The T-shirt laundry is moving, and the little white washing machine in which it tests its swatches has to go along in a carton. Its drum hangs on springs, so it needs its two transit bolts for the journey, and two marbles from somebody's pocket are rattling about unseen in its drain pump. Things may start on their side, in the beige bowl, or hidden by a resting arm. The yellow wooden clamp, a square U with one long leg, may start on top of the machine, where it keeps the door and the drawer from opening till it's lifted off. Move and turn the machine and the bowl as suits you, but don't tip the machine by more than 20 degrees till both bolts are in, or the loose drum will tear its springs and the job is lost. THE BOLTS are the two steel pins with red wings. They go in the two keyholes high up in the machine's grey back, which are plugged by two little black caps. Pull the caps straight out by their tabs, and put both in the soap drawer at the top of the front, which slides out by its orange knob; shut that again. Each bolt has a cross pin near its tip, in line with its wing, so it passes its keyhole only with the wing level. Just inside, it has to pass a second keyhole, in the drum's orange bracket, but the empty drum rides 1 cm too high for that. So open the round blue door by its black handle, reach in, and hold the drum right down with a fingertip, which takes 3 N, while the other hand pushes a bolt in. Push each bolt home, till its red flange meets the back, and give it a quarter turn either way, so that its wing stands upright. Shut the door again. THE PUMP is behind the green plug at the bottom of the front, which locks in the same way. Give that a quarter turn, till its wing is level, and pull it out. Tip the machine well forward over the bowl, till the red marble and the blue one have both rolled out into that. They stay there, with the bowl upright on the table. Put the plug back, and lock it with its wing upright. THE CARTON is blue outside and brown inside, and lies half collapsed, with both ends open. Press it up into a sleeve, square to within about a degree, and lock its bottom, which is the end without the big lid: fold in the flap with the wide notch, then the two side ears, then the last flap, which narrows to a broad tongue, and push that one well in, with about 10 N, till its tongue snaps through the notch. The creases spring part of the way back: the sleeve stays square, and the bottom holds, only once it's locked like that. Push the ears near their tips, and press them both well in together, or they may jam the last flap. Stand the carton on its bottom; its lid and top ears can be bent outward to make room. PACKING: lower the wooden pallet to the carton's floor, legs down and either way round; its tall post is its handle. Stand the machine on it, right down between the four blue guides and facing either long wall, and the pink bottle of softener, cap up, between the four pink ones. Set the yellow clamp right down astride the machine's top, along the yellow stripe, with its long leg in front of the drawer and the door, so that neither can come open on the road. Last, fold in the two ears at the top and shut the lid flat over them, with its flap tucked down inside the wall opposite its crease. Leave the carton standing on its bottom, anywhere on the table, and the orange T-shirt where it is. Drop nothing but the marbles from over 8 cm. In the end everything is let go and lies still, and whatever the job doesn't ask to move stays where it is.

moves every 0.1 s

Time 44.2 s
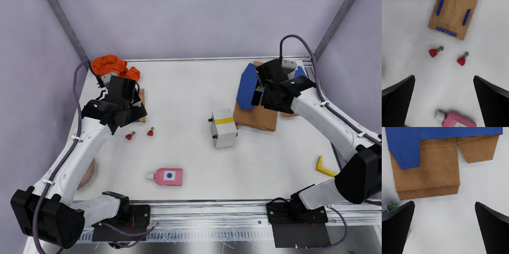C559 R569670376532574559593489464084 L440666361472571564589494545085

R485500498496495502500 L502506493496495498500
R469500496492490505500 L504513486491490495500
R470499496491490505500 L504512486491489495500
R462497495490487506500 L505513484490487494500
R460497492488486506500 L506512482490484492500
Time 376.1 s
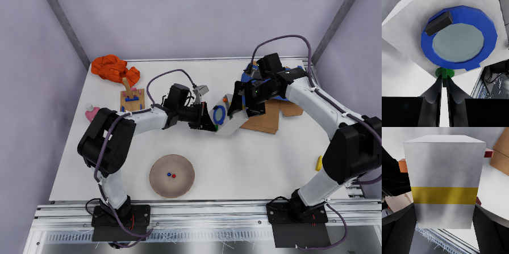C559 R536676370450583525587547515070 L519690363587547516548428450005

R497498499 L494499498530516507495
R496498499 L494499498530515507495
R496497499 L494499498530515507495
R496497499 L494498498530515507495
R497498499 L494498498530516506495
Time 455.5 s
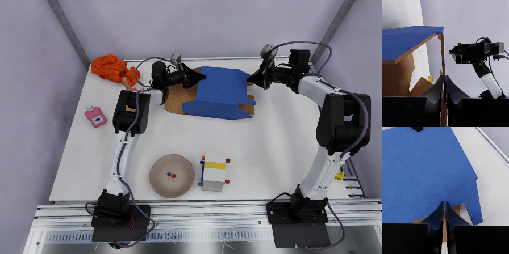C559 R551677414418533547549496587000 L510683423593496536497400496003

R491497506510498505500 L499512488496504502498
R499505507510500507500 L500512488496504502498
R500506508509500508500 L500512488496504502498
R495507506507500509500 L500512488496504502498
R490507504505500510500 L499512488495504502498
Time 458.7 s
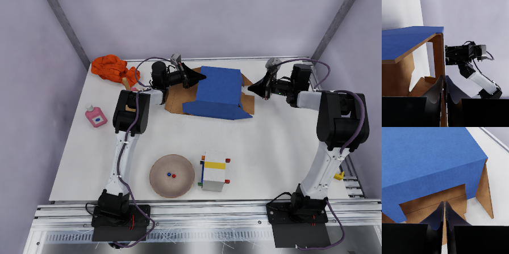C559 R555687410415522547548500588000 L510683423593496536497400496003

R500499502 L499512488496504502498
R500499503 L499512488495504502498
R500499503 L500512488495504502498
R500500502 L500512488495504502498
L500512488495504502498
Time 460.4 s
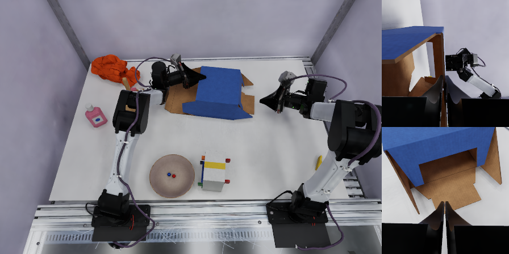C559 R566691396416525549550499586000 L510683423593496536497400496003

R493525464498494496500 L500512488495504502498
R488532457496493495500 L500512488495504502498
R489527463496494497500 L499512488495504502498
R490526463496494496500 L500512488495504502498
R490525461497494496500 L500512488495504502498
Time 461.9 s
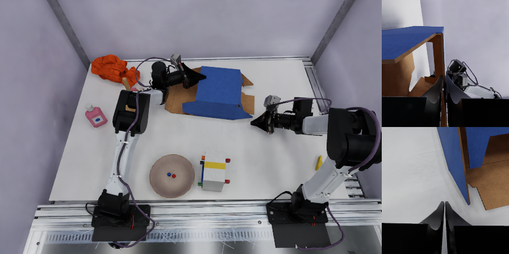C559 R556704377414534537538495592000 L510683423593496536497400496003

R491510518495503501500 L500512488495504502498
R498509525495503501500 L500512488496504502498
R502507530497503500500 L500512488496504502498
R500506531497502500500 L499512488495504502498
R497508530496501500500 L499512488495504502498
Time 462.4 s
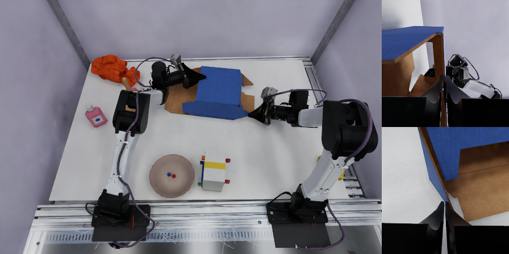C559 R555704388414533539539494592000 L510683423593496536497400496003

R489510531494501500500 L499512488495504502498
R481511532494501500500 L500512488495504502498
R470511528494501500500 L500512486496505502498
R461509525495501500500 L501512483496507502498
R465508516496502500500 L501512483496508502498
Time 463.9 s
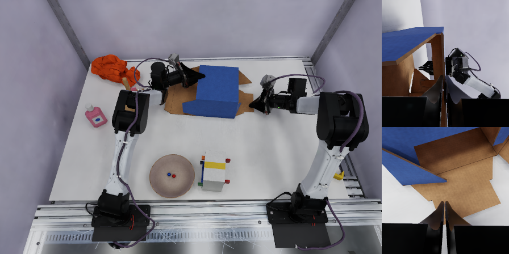C559 R559704401417537542545500589000 L509683425592496540497400496003

R528471493501501502500 L501512484496508502498
R538466492500503502500 L502512484496508502498
R531472491 L501512484496508502498
R520479493 L501512484496508502498
R500491492499497502500 L501512484496508502498
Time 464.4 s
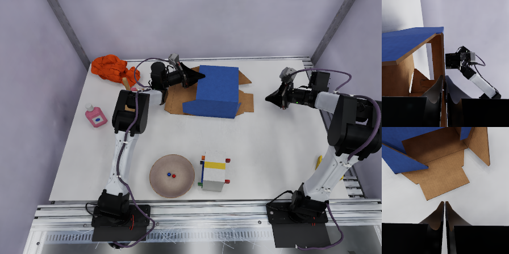C559 R573694401421536549551497586000 L509683425592496540497400496003

R490500490497495503500 L501512484496508502498
R491500492498496503500 L502512484496508502498
R492499495499497503500 L501512484496508502498
R494499496499498502500 L502512484496508502498
R495500497 L501512484496508502498
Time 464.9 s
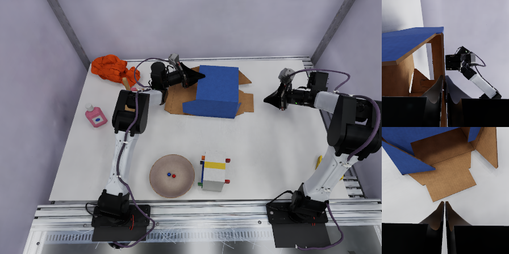C559 R571694399419536546549499587000 L509683425592496540497400496003

R498501498 L501512484496508502498
L501512484496508502498
L501512484496508502498
L502512484496508502498
L501512484496508502498
R500504514 L502512484496508502498
R499508529 L501512484496508502498
R498511543500502500500 L502512484496508502498
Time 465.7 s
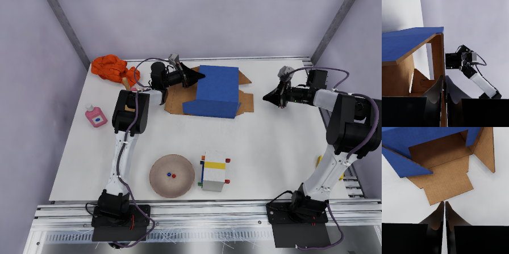C559 R570693403418535545547498588000 L509683425592496540497400496003

R498514535 L501512484496508502498
R499517535497503500500 L501512484496508502498
R501516539498504499500 L501512484496508502498
R502515551500505498500 L501512484496508502498
R502516538498505498500 L501512484496508502498
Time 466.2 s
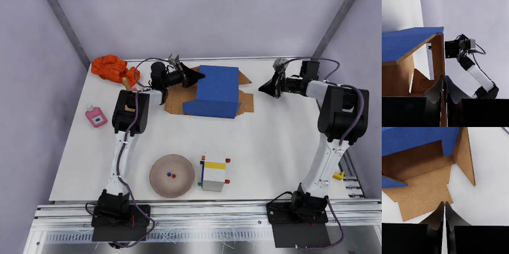C559 R568696417417533545547498588000 L509683425592496540497400496003

R502518537498505498500 L501512484496508502498
R503518540498505498500 L502512484496508502498
R503518550498506498500 L502512484496508502498
R502519538497506498500 L502512484496508502498
R501522534495506499500 L501512484496508502498
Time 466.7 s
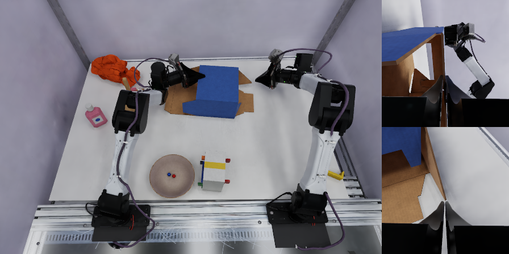C559 R568699432418532547548496588000 L509683425592496540497400496003

R501523535494506499500 L501512484496508502498
R502522546495506499500 L501512484496508502498
R503522534495506498500 L501512484496508502498
R502524524493505499500 L501512484496508502498
R502523518493505499500 L501512484496508502498
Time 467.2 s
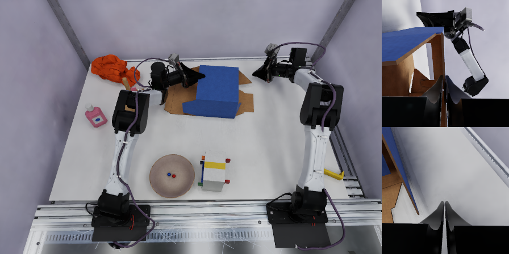C559 R567702445418532548550496587000 L509683425592496540497400496003

R501518516495505499500 L502512484496508502498
R499518508495505498500 L502512484496508502498
R492517497494504499500 L501512484496508502498
R488516493495504498500 L501512484496508502498
R485515491495504499500 L501512484496508502498
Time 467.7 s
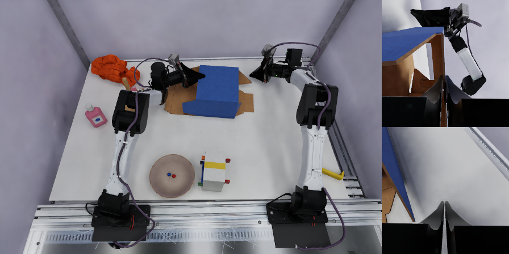C559 R564707444418534546550501587000 L509683425592496540497400496003

R484505492498505498500 L502512484496508502498
R488488497503505498500 L501512484496508502498
R490486496504505497500 L501512484496508502498
R497485494505504498500 L501512484496508502498
R503486490505503498500 L502512484496508502498
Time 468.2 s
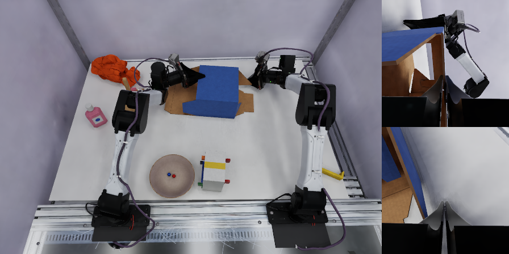C559 R558710438419536545550503587000 L509683425592496540497400496003

R505487485504501498500 L501512484496508502498
R505487483505499498500 L501512484496508502498
R503487481505498498500 L501512484496508502498
R499487479506497499500 L501512484496508502498
R492487477506495499500 L501512484496508502498
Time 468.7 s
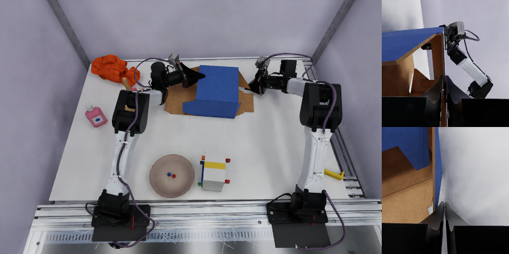C559 R558710429418538543548505588000 L509683425592496540497400496003

R488487476507495499500 L501512484496508502498
R482487480507496499500 L502512484496508502498
R475487482507497499500 L502512484496508502498
R465487488507497500500 L502512484496508502498
R460488493506499500500 L501512484496508502498
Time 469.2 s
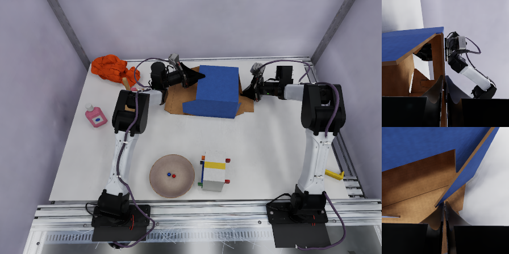C559 R550709420415537539542503590000 L509683425592496540497400496003

R469488500505501500500 L501512484496508502498
R479488504504503500500 L501512484496508502498
R492487507504504500500 L501512484496508502498
R500487508504504500500 L501512484496508502498
R517485506505504499500 L501512484496508502498
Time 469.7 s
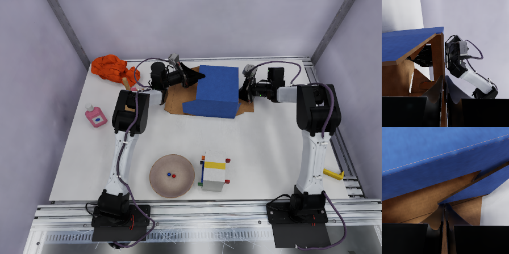C559 R543709418415537537541503591000 L509683425592496540497400496003

R531483504505503499500 L501512484496508502498
R537482503505503499500 L501512484496508502498
R544477500504502499500 L502512484496508502498
R545476496503501499500 L502512484496508502498
R540476492 L502512484496508502498
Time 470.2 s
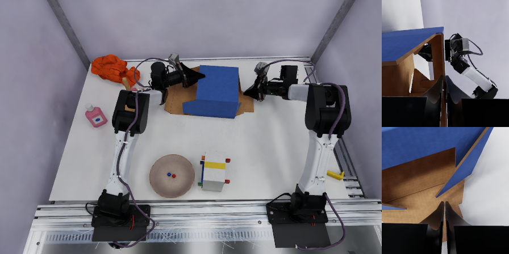C559 R556705418416536540544502590000 L509683425592496540497400496003

R526478495503499499500 L501512484496508502498
R533469494504499499500 L501512484496508502498
R542460491504499499500 L501512484496508502498
R536464493504499499500 L501512484496508502498
R526471496504500499500 L501512484496508502498
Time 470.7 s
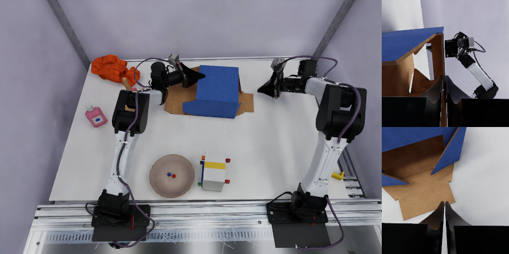C559 R570696416417536542545500589000 L509683425592496540497400496003

R509484496 L501512484496508502498
R498494495 L501512484496508502498
R497495497 L502512484496508502498
R498494499 L502512484496508502498
R499494500 L501512484496508502498
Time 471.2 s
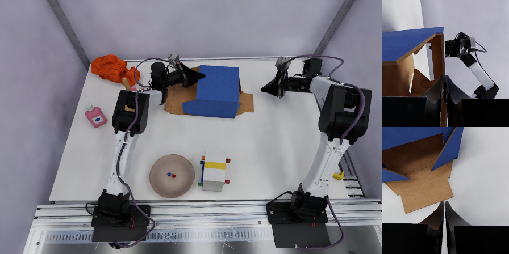C559 R571695415416536541545501590000 L509683425592496540497400496003

R499494501 L501512484496508502498
R500494502 L501512484496508502498
R500495501 L502512484496508502498
R501498501 L501512484496508502498
R500499501 L501512484496508502498
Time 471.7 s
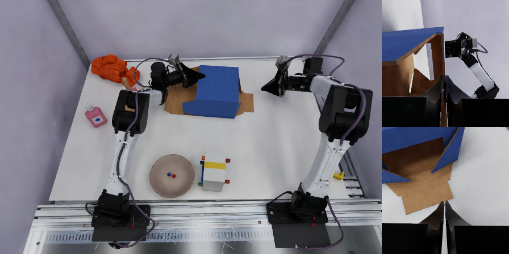C559 R571694415416536542544499590000 L509683425592496540497400496003

L501512484496508502498
L502512484496508502498
R502504498506499505500 L502511483496508502498
R504509494512498509500 L501510483496508502498
R506517490514498511500 L500507483496508501498
R508522488513499511500 L499503483497508499498
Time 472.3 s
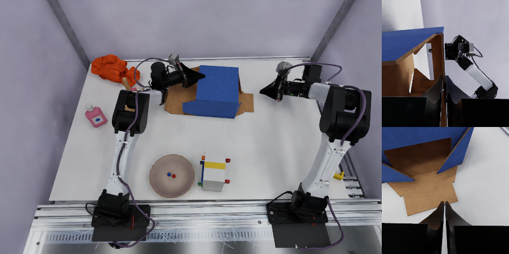C559 R570697412413526542542494591000 L509683425592496540497400496003

R508522493508501507500 L496497481497509494498
R504524496502501505500 L493492480498509490498
R500528496496501503500 L493488480498510488498
R499533495493502503500 L493493484498509490498
R498537493491502503500 L494497486498508493498
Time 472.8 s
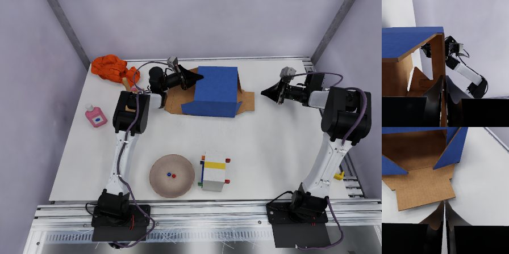C559 R571698412412519544542488590000 L507683423591489539489401498003

R498536492491502502500 L496501488498508496498
R498533493491502502500 L497502488498508497498
R497532492491502502500 L499503489498508499498
R496533491490502502500 L500505489498508500498
R495535490489502502500 L500506490498507501498
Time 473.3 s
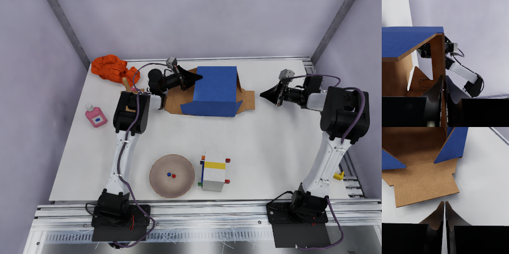C559 R571701412412519544542489590000 L506683423591486539486401498003

R495536490488502502500 L500507490498507501498
R497533491489502502500 L500507490498507501498
R499530492490502501500 L500507490498507501498
R500529493491502501500 L500507490498507501498
R500528493491502501500 L500507490498507501498
R500528493491502501500 L500507490498507501498
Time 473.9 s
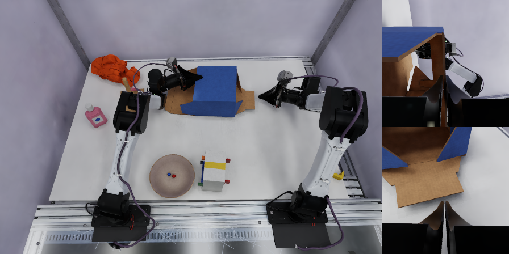C559 R570703411412519543542492590000 L506683423591486539486401498003

R500527493491502501500 L500507490498507501498
R500524493492502501500 L500507490498507501498
R500517495494502500500 L500507490498507501498
R501507498497502499500 L500507490498507501498
R502501502 L500507490498507501498
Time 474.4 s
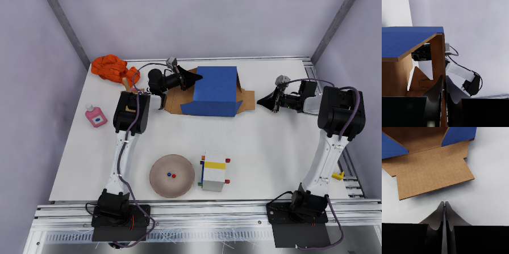C559 R569709409412522542543500590000 L506683423591486539486401498003

R501499502 L500507490498507501498
R501498501 L500507490498507501498
R500498501 L500507490498507501498
R500497501 L500507490498507501498
R500497501 L500507490498507501498
R500497500 L500507490498507501498
R500497500 L500507490498507501498
R500497500 L500507490498507501498
R500497500 L500507490498507501498
R495492505504501500500 L500507490498507501498
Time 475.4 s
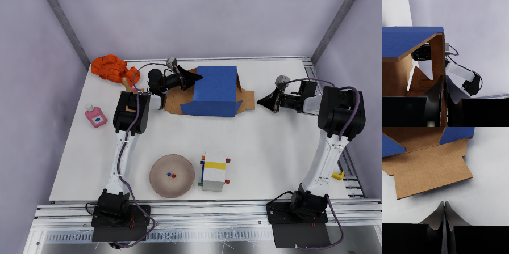C559 R570710409412523543544500590000 L506683423591486539486401498003

R489487510506503501500 L500507490498507501498
R482489506506502501500 L500507490498507501498
R479491503505501500500 L500507490498507501498
R484493502503501500500 L500507490498507501498
R491494502 L500507490498507501498
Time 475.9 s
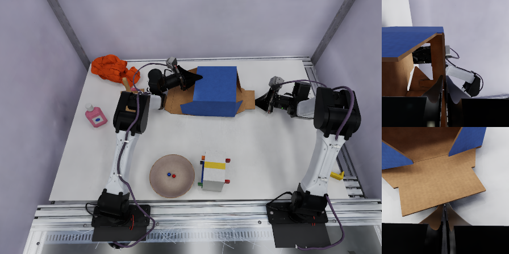C559 R563710409412521543544499590000 L506683423591486539486401498003

R492491503501502500500 L502512491497507504498
R489487504500501501500 L504518492497507507498
R485482504 L507524492496507511498
R483476505501501502500 L510528491496507515498
R482474505503501502500 L511525490496507515498
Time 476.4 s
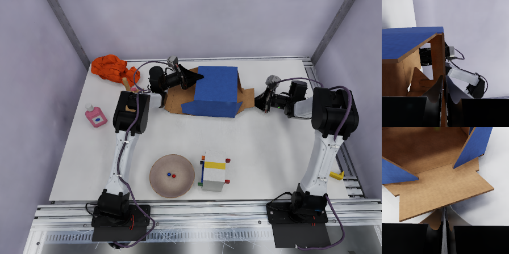C559 R559708409413521544545502589000 L508683424592491539491400497003

R481473506504501502500 L510521490496507513498
R482474505504500502500 L507517492497507508498
R481473505504500501500 L505512494497506504498
R477468505507498501500 L502512495497505503498
R473463505508497500500 L502513494497505502498
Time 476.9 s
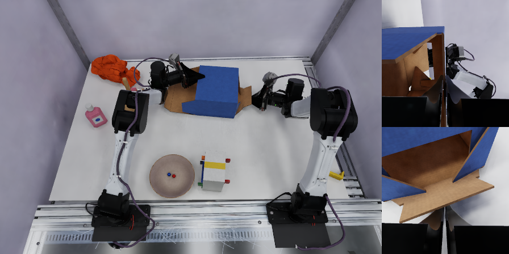C559 R555705409414521546548504588000 L509683424593497538497400497003

R474464505508497500500 L502513493497505502498
R479469505506498500500 L502513493497505502498
R485474505505499501500 L502513493497505502498
R487476505505499501500 L502513493497505502498
R485474505506498501500 L502513492498505501498
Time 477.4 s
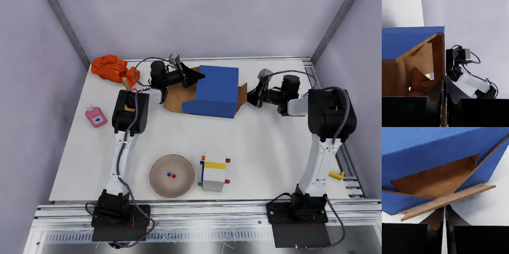C559 R550702410414522546547504588000 L509683425593497538498400498003

R483472505507498501500 L502513492498505501498
R481471504507497501500 L502513492498505501498
R481471504508497501500 L502513492498505501498
R484472504508496501500 L502513492498505501498
R486473503508496502500 L502513492498505501498
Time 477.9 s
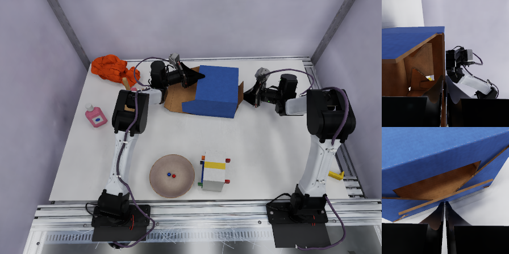C559 R548701410414522546548503588000 L509683425593497538498400498003

R488474503507496502500 L502513492498505501498
R488474503507496502500 L502513492498505501498
R488474503508496502500 L502513492498505501498
R488474503508496502500 L502513492498505501498
R489475503508496502500 L502513492498505501498
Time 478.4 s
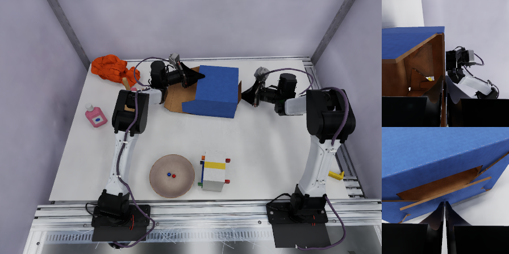C559 R546699410414521546547503588000 L509683425593497538498400498003

R493478504507497501500 L502513492498505501498
R498485504505498501500 L502513492498505501498
R501494503 L502513492498505501498
R503504501 L502513492498505501498
R504510499 L502513492498505501498
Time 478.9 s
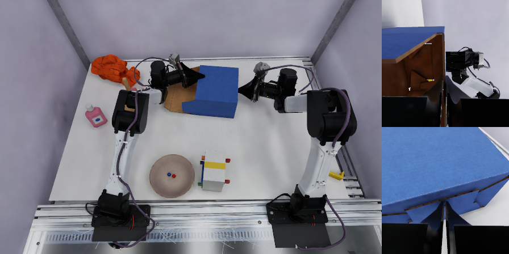C559 R544692411412517544544496590000 L509683425593497538498400498003

R504510499 L502513492498505501498
R504510499 L502513492498505501498
R504510499 L502513492498505501498
R504509499 L502513492498505501498
R504509499 L502513492498505501498
R503509499 L502513492498505501498
R502509499 L502513492498505501498
R501509498 L502513492498505501498
R497509499 L504513492498505501498
R493508499 L507512491498505501498
R490507500 L509512491498505501498
R488505502 L511512491498505501498
R484504502 L513512491498505501498
R481503503 L515512490498505501498
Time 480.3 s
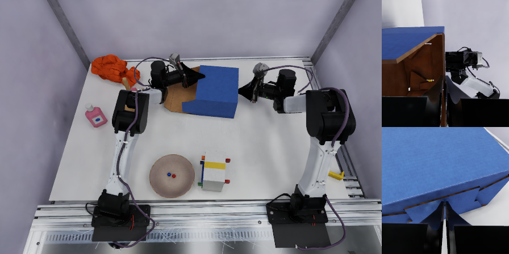C559 R543693411412518545545498589000 L509683425593497538498400498003

R479501503 L516512490498505501498
R476500503 L517511489498505501498
R472499503 L517511490498505501498
R471498503 L517512489498505501498
R474498502 L517512489498505501498
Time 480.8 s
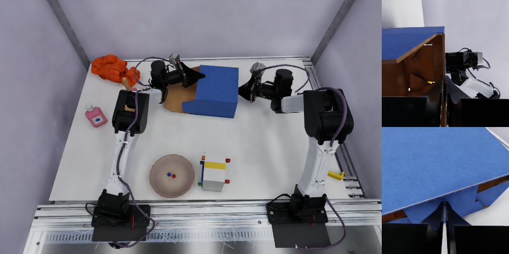C559 R541694412413519546547499588000 L509683425593497538498400498003

R476498501 L517512489498505501498
R480497501 L517512489498505501498
R483496500502498501500 L517511489498505501498
R485496500502497501500 L514512489498505501498
R488496499502497501500 L511512489498505501498
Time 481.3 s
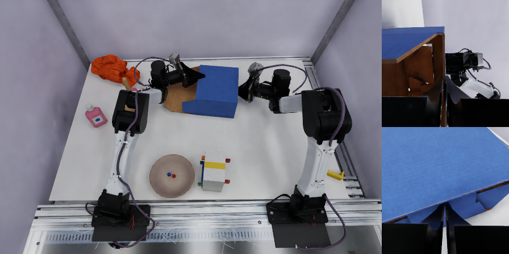C559 R539694412413519546547500588000 L509683425593497538498400498003

R499496494502495501500 L506512490498505501498
R510495489501493501500 L501513491498505501498
R519496487501493500500 L501513490498506501498
R526496486501494500500 L501513490498506501498
R526495488501496500500 L501513490498505501498
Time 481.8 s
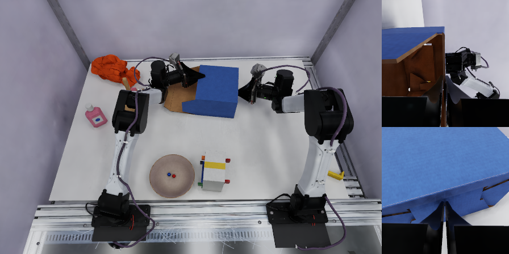C559 R543695410411519542542501591000 L509683425593497538498400498003

R525493492 L502513491498505501498
R522490494502500499500 L501513491498505501498
R519488496503501499500 L501513491498505501498
R518487498504502499500 L501513491498505501498
R518485499505502499500 L502513491498505501498
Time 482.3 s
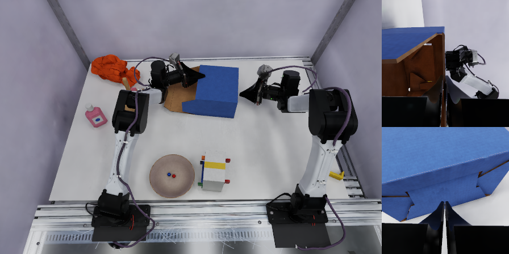C559 R548696409411519541542503591000 L509683425593497538498400498003

R518485499505502499500 L502513491498505501498
R518485500505503498500 L501513491498505501498
R517485499504502498500 L501513491498505501498
R514486499504502498500 L501513491498505501498
R512487498504502499500 L501513491498505501498
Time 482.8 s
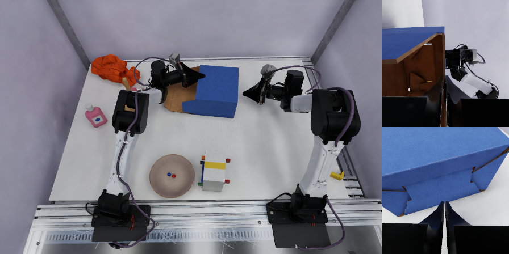C559 R551695410411519542543502590000 L509683425593497538498400498003

R510487499504501499500 L502513491498505501498
R509487499504501499500 L502513491498505501498
R509487499504501499500 L501513491498505501498
R509487499504502499500 L501513491498505501498
R508488499504501499500 L501513491498505501498
R505492499 L502513491498505501498
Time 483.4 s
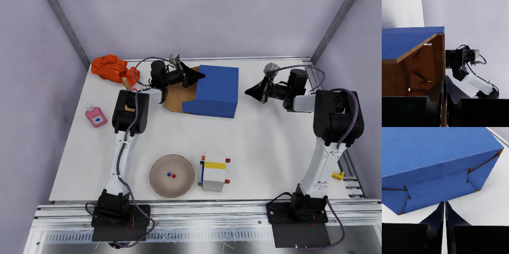C559 R553692410412518544544499590000 L509683425593497538498400498003

R501498500 L501513491498505501498
R500503499 L501513491498505501498
R499504499 L501513491498505501498
R499504499 L501512491498505501498
R499503500 L501513491498505501498
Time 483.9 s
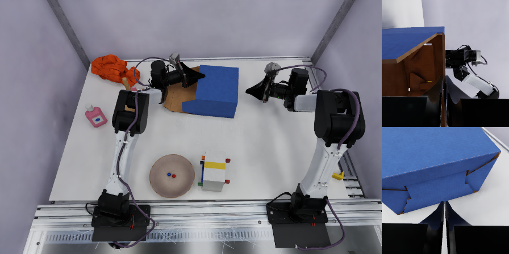C559 R553691410412518544544498590000 L509683425593497538498400498003

R499503500 L502513491498505501498
R499503500 L502513491498505501498
R499503500 L501513491498505501498
R500503500 L501513491498505501498
R500503500 L501513491498505501498
R510496498 L501510494496505502498
R519489497 L501507497494505502498
R524486497 L498499498494505502498
R524480498 L495491499494505502498
R514477501504500499500 L490479496494506501498
